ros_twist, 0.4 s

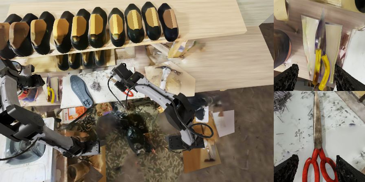R 376 63 77, 30 37 -88, 77 -64 0, 56. L 383 547 116, 26 7 -96, 24 -97 -1, 54. Camera 67 -20 878, 30 -2 -96, -6 -100 0

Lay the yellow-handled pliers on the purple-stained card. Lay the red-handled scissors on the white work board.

right_twist: {linear: {x: -0.004, y: -0.003, z: 0.023}, angular: {x: 0.01, y: 0.01, z: 0.00}}
right_gripper: {position: 0.056}
left_twist: {linear: {x: 0.000, y: 0.000, z: -0.004}, angular: {x: -0.01, y: -0.02, z: -0.01}}
left_gripper: {position: 0.055}
